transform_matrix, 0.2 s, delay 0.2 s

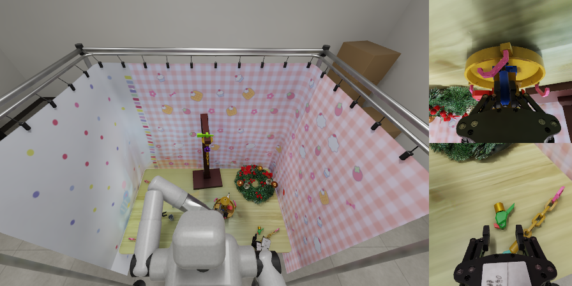R 181 -311 35, 87 -25 -43, -29 -96 -4, 38. L 326 -90 69, 47 -21 -85, 38 92 -2, 12. Camera -113 -31 1173, 69 0 -72, 0 -100 1
right matrix: 0.399 -0.289 0.870 0.181 -0.158 -0.957 -0.245 -0.311 0.903 -0.039 -0.428 0.035; gripper: 0.038
left matrix: -0.795 0.380 0.473 0.326 0.315 0.925 -0.214 -0.090 -0.519 -0.021 -0.855 0.069; gripper: 0.012

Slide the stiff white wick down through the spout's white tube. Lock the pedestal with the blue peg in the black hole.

right matrix: 0.400 -0.289 0.870 0.181 -0.157 -0.957 -0.245 -0.311 0.903 -0.039 -0.428 0.035
left matrix: -0.794 0.380 0.474 0.330 0.314 0.925 -0.214 -0.091 -0.520 -0.021 -0.854 0.065; gripper: 0.000
